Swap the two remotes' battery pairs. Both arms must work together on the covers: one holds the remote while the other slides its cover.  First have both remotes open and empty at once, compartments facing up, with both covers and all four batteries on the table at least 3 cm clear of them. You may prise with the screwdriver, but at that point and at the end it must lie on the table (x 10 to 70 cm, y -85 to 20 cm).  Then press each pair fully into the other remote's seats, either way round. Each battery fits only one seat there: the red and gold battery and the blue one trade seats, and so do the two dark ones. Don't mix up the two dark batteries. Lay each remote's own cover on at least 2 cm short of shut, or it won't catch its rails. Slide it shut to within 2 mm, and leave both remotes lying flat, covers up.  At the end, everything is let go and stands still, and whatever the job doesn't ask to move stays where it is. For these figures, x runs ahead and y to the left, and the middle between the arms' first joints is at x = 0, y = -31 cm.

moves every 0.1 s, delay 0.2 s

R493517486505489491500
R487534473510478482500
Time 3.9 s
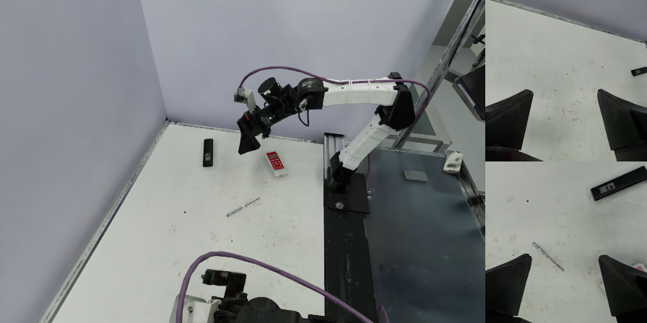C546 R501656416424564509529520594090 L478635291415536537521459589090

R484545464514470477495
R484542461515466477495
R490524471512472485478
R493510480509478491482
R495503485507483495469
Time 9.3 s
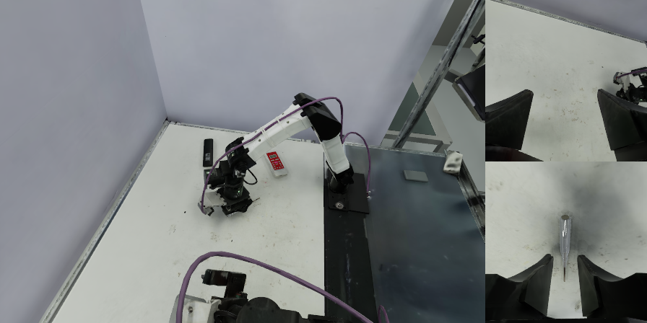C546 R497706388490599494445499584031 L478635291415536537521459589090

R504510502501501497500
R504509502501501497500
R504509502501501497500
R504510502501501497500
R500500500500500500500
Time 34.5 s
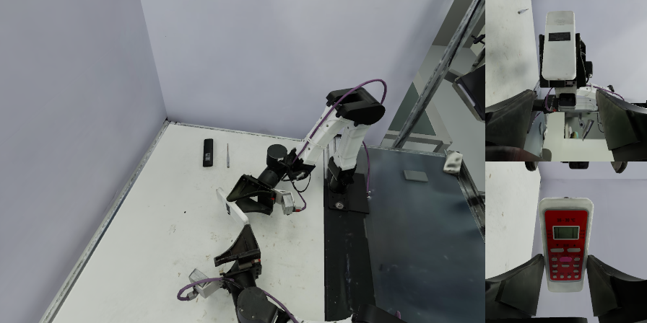C546 R492663359445502416497400500054 L501661337473502596497400501086

R501498499
hold
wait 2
L498501509
L495503518
L492504524
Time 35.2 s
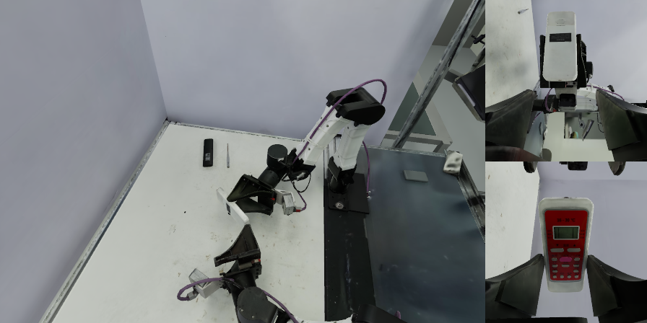C546 R492663359445501416498400500054 L501661338474502597497400501086

L487504525
L483498521501496502500
L484494514502495503500
L484494512502496503500
L485495511502496503500
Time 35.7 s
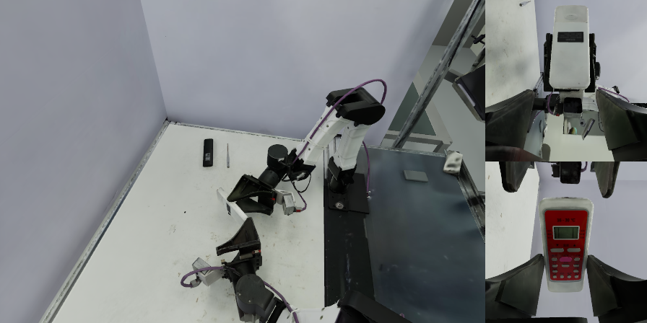C546 R492663359445501416498400500054 L502664345476504597495400503086

L485496513501497502500
L487496513501497502500
L487495513501497502500
L486497512501497502500
L487497510501497502500
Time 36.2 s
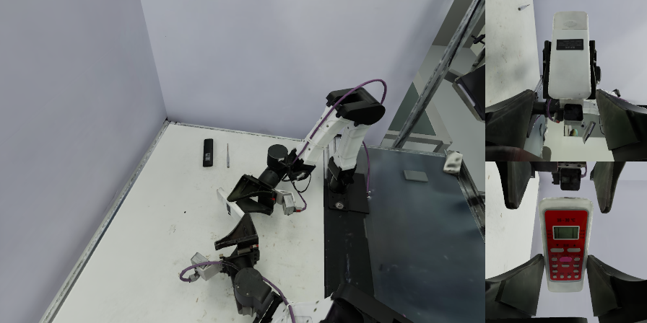C546 R492663359445501416498400500054 L500664348476503597496400502086

L488497507501497502500
L489495505501497502500
L490494504501497502500
L490494504501497502500
L490495504501497502500
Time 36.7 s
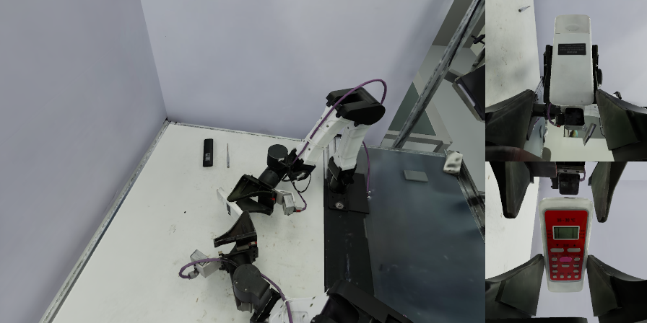C546 R492663359445501416498400500054 L500665349475503597496400502086

L490494504501498502500
L490494504501498502500
L490494504501498502500
L490494504501498502500
L491495504501498502500
L491495504501498502500
L492496503
L493499502
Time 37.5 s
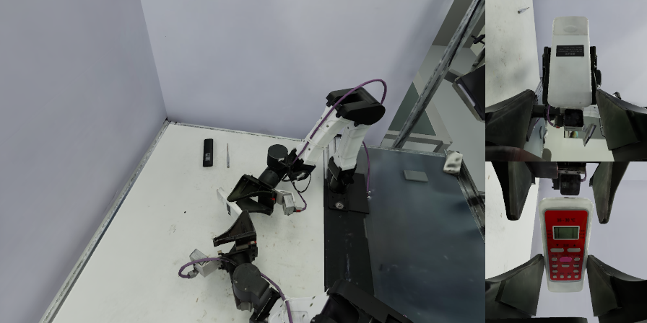C546 R492663359445501416498400500054 L499664350475502597497400502086

L493499502
L493499502
L493499502
L493499502
L493499502
L494499502
L496499501
L497499500
hold
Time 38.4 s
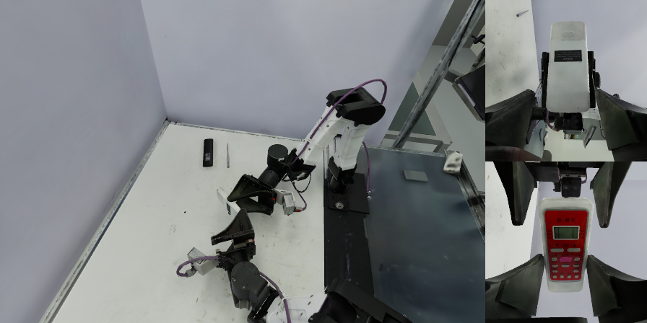C546 R492662359445501416498400500054 L498664350474502596497400501086

L499500500500500500460
L500500500500500500460
L500501500500500500465
L500502499499500500486
L500502499499500500487
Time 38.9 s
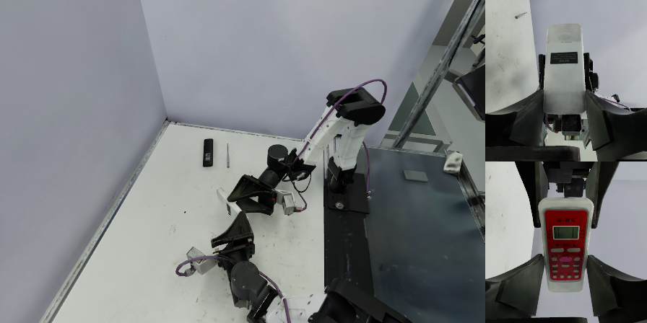C546 R492663359445502416497400500054 L497663351473501596498400501054

L500502499499500500487
L500502499
L500502499
L500502499
L500502499
L500502499
L500502500
L500502500
L501502500
L500502500
L500502500
L500502499
L500502500
L500502500
L501502500
L500502500
L500502500
L500502500
L500502500
L500502500
L500502500
L500502500
L500502500
L500502500
L501502500
L501502500
R500500500500499500533 L501502499
R500499500500499500533 L501503499
R500500500500499500529 L501502499
R500505500 L501498500
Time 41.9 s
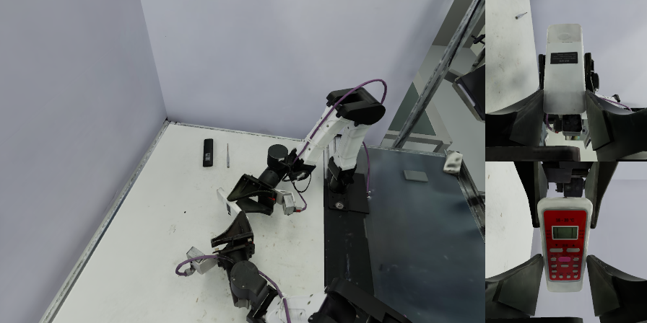C546 R492661359445499416500400501084 L497665351474504596497400503054

R500506500501499497500 L501496500
R500506500501499497500 L501496500
R500507500501499497500 L501496499
R500506500501499497500 L501496499
R500506500501499497500 L501496499
R510507516501500496500 L501496500
R520507533501500496500 L501496500
R518512541498502487500 L501496500
R509518542494504479500 L500497499
R491531526491506467500 L501506508496496510490
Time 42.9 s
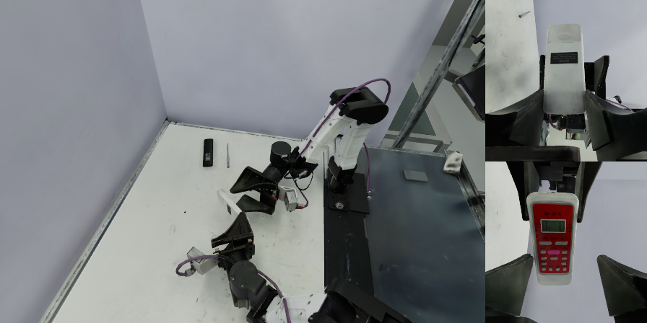C546 R496659366444498417502400502086 L497665351474504597497400503054

R480552515488506454500 L502514516490494521490
R472557510486509449500 L503521522484492530490
R467554511485512448500 L504525523480492534490
R469557514485515447500 L499524519478492537490
R473557515485517447500 L500523516477494538490
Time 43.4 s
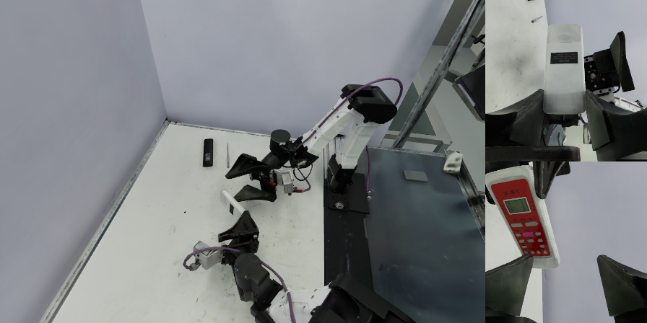C546 R489662372437505422469407518086 L499673356466513593519404521054

R477553515485518448500 L505522515475497537490
R479549514485519450500 L510522514474500536490
R482544513485520453500 L514521511472503535490
R485539513485522455500 L518522509471505534490
R488534512485523457500 L522521507469508532490
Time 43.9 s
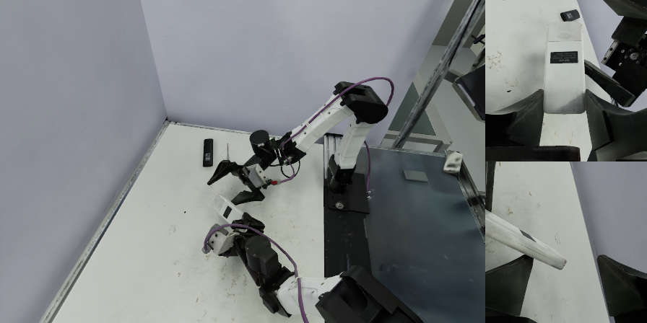C546 R480676377431528433434438542086 L496682359449524582552432552054

R487528511485523459500 L525522505468510530490
R488519509485525463500 L528522503467512529490
R490514508485526465500 L530523501466514527490
R493509508486528466500 L532528502470515522490
R493506506485528467500 L532532505475516517490
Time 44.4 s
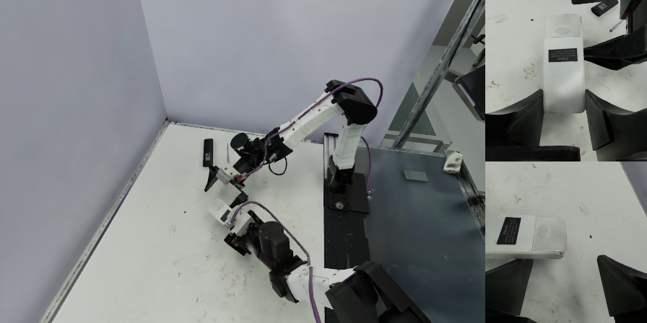C546 R478686381433553448430479568086 L497688358436532570567479571054

R493501505486530469491 L531536508483516509490
R495500504486531470491 L532543511489516502490
R498499503487532471480 L534536514494516498490
R500501502488532470486 L534522516500516497490
R513516507491533465487 L519501512505509499490
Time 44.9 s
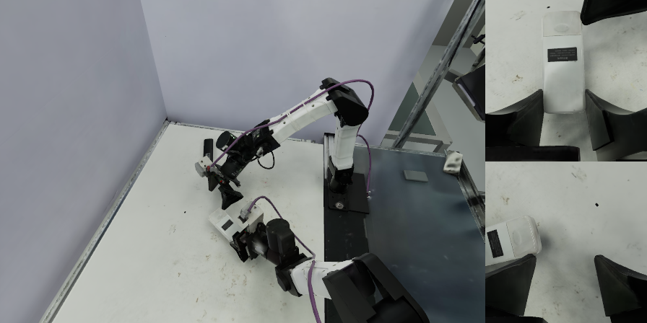C546 R474682383434564461456509589070 L503701357439543567575503566054

R525531512493535459495 L505491507507503501490
R532536515495536457500 L502492504507501501490
R534533515496537458500 L501493504506501501490
R533528516498538460500 L501493503506501500490
R535526517500538462500 L501494503506501500490
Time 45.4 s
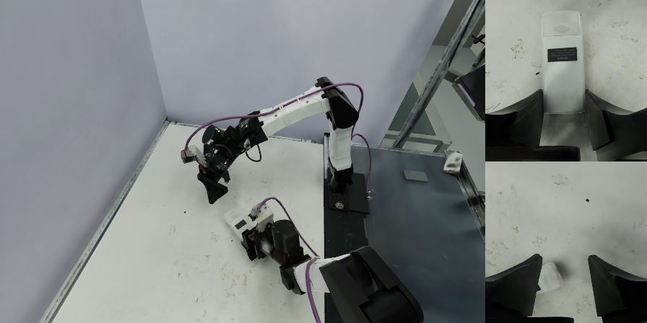C546 R473682385443579476498528596061 L505702359443543570579503562054

R537525518502539463500 L501494503506500500490
R539525519503540463500 L501494502506500500490
R540522520505541465500 L501494502506500500490
R541518522507541466500 L501494502506500500490
R544515523510542467500 L501494502506500500490
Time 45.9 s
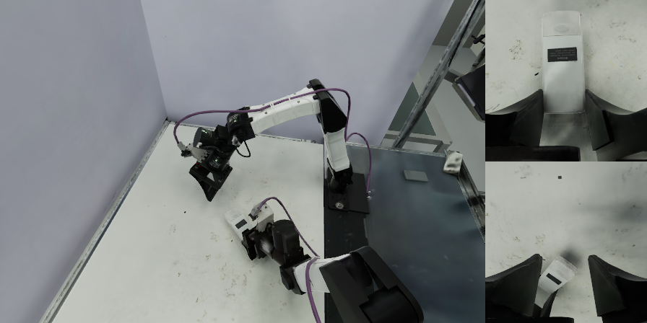C546 R476683388459591492541527587061 L506702359444543571579503561054

R545511524512542467500 L500494502506500500490
R541512521511531472500 L500494502506500500490
R539514517509520476500 L500494502505499500490
R536516514507510480500 L500494501505499500490
R532515512506505483500 L500495501505499500490
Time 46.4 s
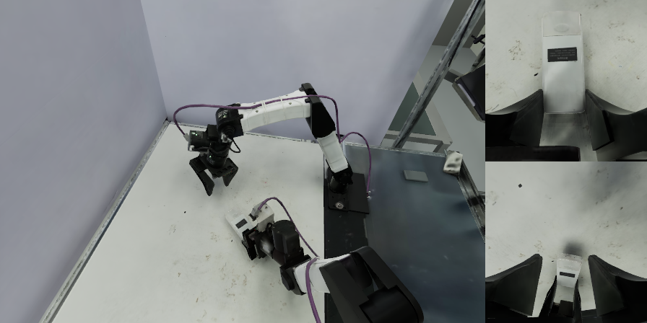C546 R480682392477597508576513563061 L506701360444542571579502561054

R528514511506503485500 L500495501505499500490
R526514510506502485500 L500495501505499500490
R526514510506501485500 L500495502504499500490
R526514510506501485500 L500495501504499500490
R526513510506501485500 L500495501504500500490
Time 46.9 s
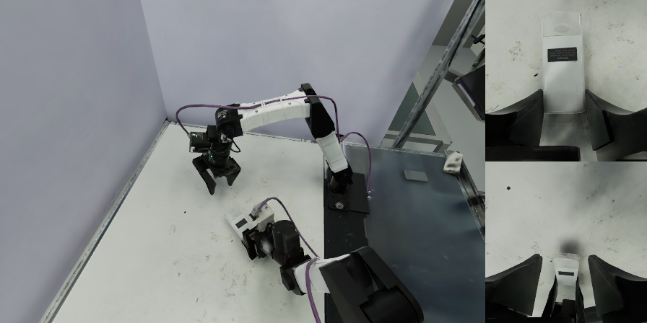C546 R482683392479597510579511560061 L506701360444542572579502561054

R525513510505501486500 L500495501504499500490
R525513509505500486500 L500495501504499500490
R525513509505500486500 L500495501504499500490
R525513509505500486500 L500495501504499500490
R525513509505500486500 L500495501504499500490
R525513509505500486500 L500495501504499500490
R525513509505500486500 L500495501504499500490
R524513509505500486500 L500495501504499500490
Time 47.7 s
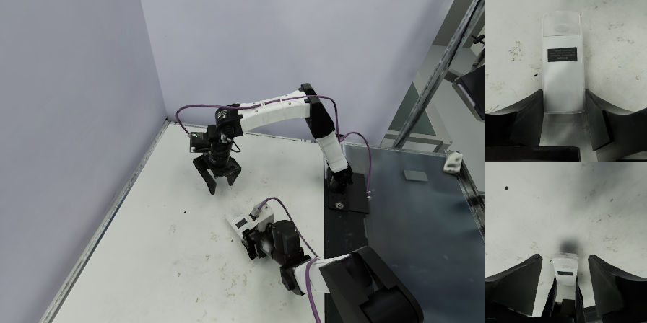C546 R482683392480597510580510560061 L506701360444542572579502561054

R521511508504500488500 L500496501504500500490
R517506506503500491500 L500496501504500500490
R514501504502500494500 L500496502503500500490
R512499504502500495500 L500497502
R512499503502500495500 L500498501
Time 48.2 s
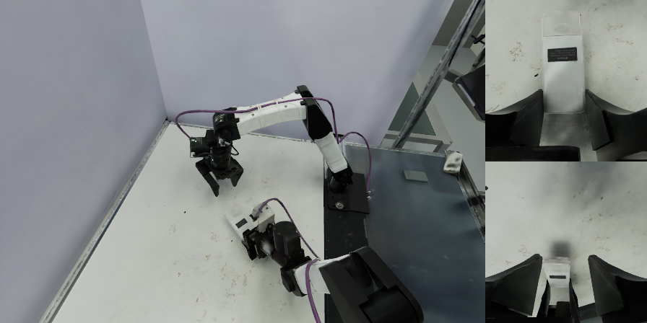C546 R485686394487598513580503560061 L506701360444540572579502561054

R512499504501500495500 L500498501
R512499503501500495500
R511499503501500495500
R511499503501500495500
R511499503501500495500 L500502501
R511499503501500495500 L500505501
R511499503501500495500 L500507500
R510499503501500496500 L500511500
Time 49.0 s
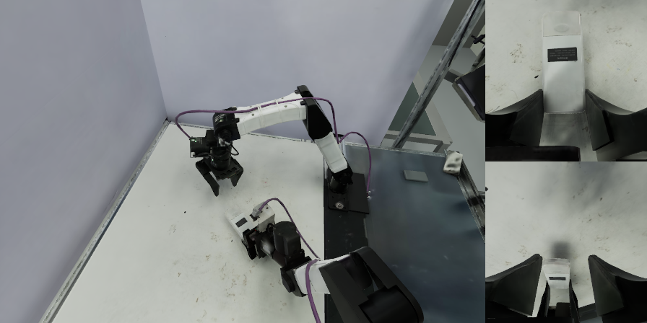C546 R485686394488598513580502560061 L506700360443539573579501561054

R507499502501500497500 L500513499
R504499501 L500511500
R502499501 L500511500
L500510500
L500509501
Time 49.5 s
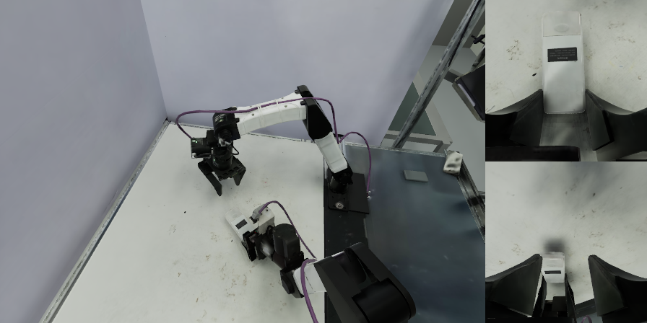C546 R488686394491599514580499560061 L506704360443539573579501561054

L500510500
L500511500
L500512499
L501516498
L500500500500500500490
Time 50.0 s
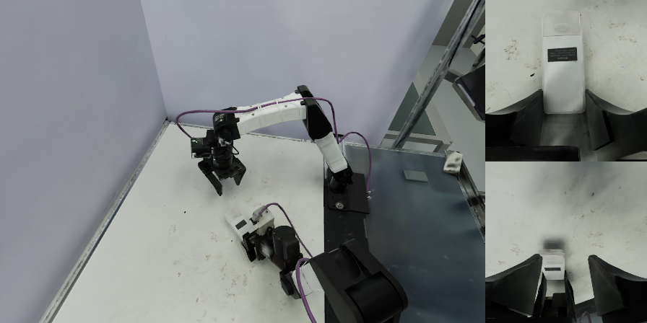C546 R488686395491599514580498560061 L505705361443536574579501561054

L500500500500500500490
hold
hold
L501501499499500500514
L501501499499500499511
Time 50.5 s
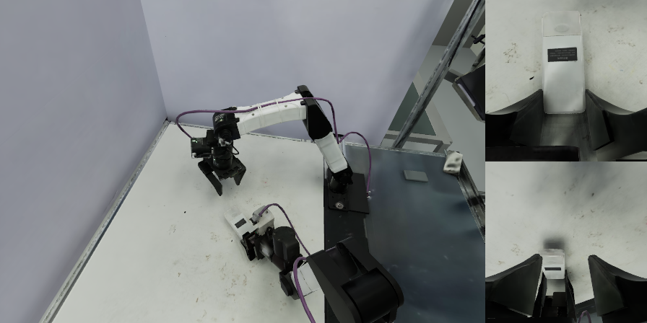C546 R488686395491599514580498560061 L505705361443535574579500561054

L501501499499500499509
hold
hold
hold
L503509495496500498500
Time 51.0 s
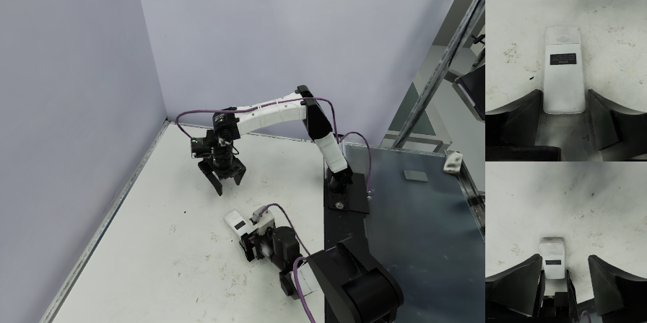C546 R488686395491599514580498560061 L505705361443535574579500561064

L504515492494500497500
L505519489492500496500
L506521488491500496500
L506523487491500496500
L507526486490500495500
L507528484489500495500
L508531483488501495500
L509533482487501494500
L509535481486501494500
L509535481486501494460
L509535481486501494460
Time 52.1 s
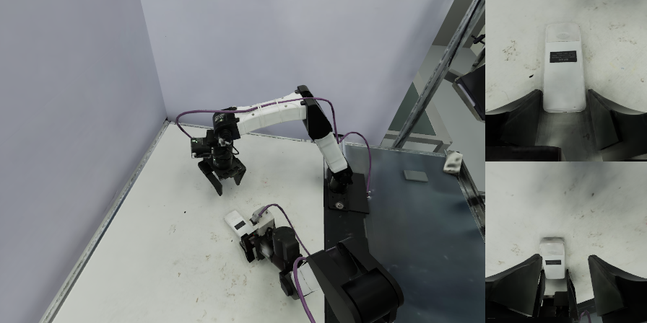C546 R488686395491599514580498560061 L505705361443536574579500561064

L508534480486500494466
L508534480486500494467
L508534480486500495467
L508533481486500495490
L508533481486500495490
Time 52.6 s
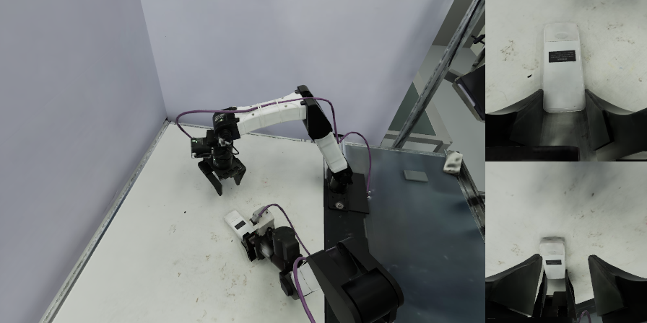C546 R488686395491599514580498560061 L506705361444536574580499561054

L508533481486500495490
L508533481486500495490
L508533481487500495490
L508533481487500495490
L508533481486500495490
L508534480486500494490
L508534480486500494490
L508533481486500495490
L508533481487500495490
L508533481487500495490
L508533481487500495490
L508534481486500494490
L508534481486500494490
L508534481486500495490
L508533481486500495490
L508533481487500495490
L508533481486500495490
L508533481486500495490
L508534481486500494490
L508533481486500495490
L508533481486500495490
L508532481487500495490
L507532481487500495490
R503505487499499501489 L507533481487500495490
R507511473499499502489 L508533481486500495490
R510515462499498502492 L508534480486500494490
R512518459499499503490 L508534480486500494490
R508514465499500505491 L508534481486500495490
R504510474498502506493 L508533481486500495490
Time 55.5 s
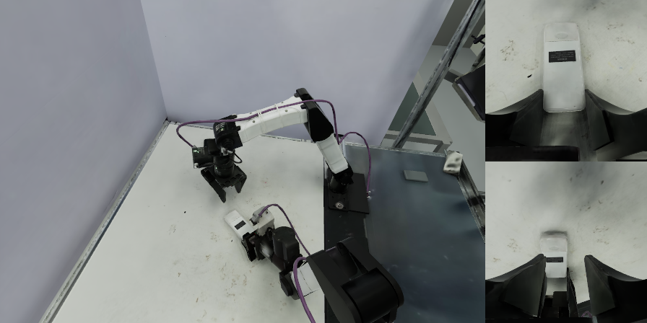C546 R491691384492599514577497564045 L506705361444536574580499561054

R502506481498503506500 L508533481487500495490
R500501486498503506500 L508533481486500495490
R500502491499503505500 L508533481486500495490
R500503495499502504500 L508534481486500494490
R501505498499502504500 L508533481486500495490
